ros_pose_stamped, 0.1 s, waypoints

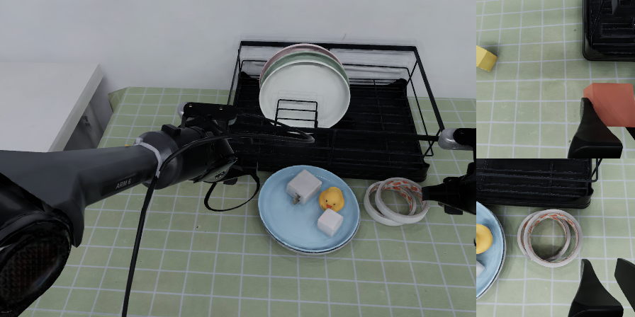R 373 -296 102, 51 -2 -86, -6 -100 -1, 29. L 450 90 103, 54 2 -84, -11 -99 -9, 32. Camera 21 35 615, 66 2 -75, -1 -100 -4
right_pose: {position: {x: 0.3733, y: -0.2957, z: 0.1023}, orientation: {x: 0.964, y: -0.031, z: 0.263, w: 0.003}}
right_gripper: {position: 0.0295}
left_pose: {position: {x: 0.4499, y: 0.0903, z: 0.1032}, orientation: {x: -0.957, y: 0.064, z: -0.281, w: 0.028}}
left_gripper: {position: 0.0317}

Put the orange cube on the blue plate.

right_pose: {position: {x: 0.3737, y: -0.2952, z: 0.1024}, orientation: {x: 0.965, y: -0.032, z: 0.262, w: 0.003}}
right_gripper: {position: 0.0296}
left_pose: {position: {x: 0.4186, y: 0.0003, z: 0.1076}, orientation: {x: -0.921, y: 0.282, z: -0.267, w: -0.038}}
left_gripper: {position: 0.0000}
